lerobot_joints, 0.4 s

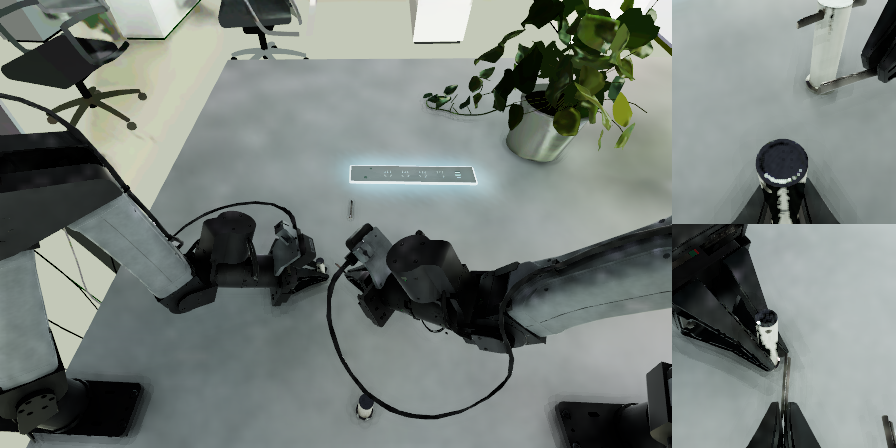R joints 67 102 39 29 12 6, 203 -11 69, 52 67 -54, 80 -60 3, 5. L joints -47 116 31 57 25 13, 234 49 22, 25 -87 -43, -96 -27 0, 14. Camera -80 -10 565, 62 5 -78, 5 -100 -3
{"right_j1.pos": 67.1, "right_j2.pos": 101.7, "right_j3.pos": 38.8, "right_j4.pos": 29.3, "right_j5.pos": 12.4, "right_j6.pos": 6.5, "right_grip.pos": 5, "left_j1.pos": -46.5, "left_j2.pos": 116.4, "left_j3.pos": 30.6, "left_j4.pos": 57.3, "left_j5.pos": 24.8, "left_j6.pos": 12.6, "left_grip.pos": 14}

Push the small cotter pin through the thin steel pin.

{"right_j1.pos": 68.0, "right_j2.pos": 105.2, "right_j3.pos": 42.6, "right_j4.pos": 28.5, "right_j5.pos": 13.0, "right_j6.pos": 6.9, "right_grip.pos": 0, "left_j1.pos": -46.5, "left_j2.pos": 116.4, "left_j3.pos": 30.6, "left_j4.pos": 57.4, "left_j5.pos": 24.8, "left_j6.pos": 12.6, "left_grip.pos": 0}
